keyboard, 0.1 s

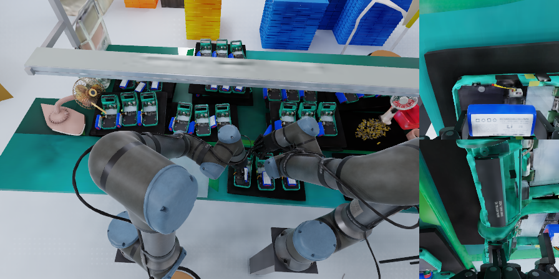R 211 919 541, -56 82 10, -17 0 -99, 0. L 179 958 446, 29 96 -5, 16 0 99, 68. Camera 1005, 2 83 55, 100 -3 0

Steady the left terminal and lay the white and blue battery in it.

L> f2 x33
